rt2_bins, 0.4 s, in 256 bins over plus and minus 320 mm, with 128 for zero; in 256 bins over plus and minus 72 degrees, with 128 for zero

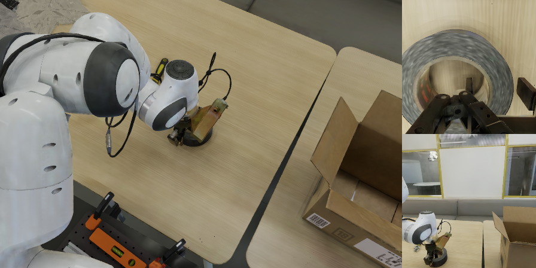R 524 97 32, 0 0 -100, -100 0 0, 59. Camera 86 -244 1089, 39 25 -88, 54 -84 0

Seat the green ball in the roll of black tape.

0 128 128 152 128 128 128 1
